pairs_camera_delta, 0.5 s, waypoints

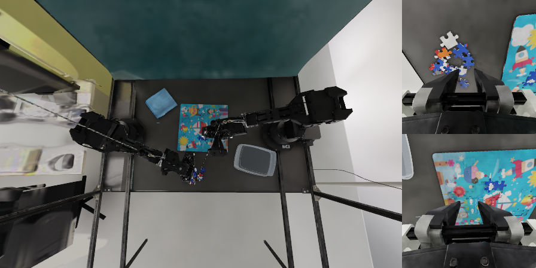R 82 6 735, 4 19 98, -100 -3 4, 34. L -61 186 748, 4 20 98, 12 -97 20, 30. Camera 807, -2 -20 -98

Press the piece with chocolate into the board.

R: position x=+0 y=+0 z=+0 grip=+1 | L: position x=-5 y=-2 z=+11 rotation rx=+0.5 ry=-1.6 rz=+0.0 grip=+1
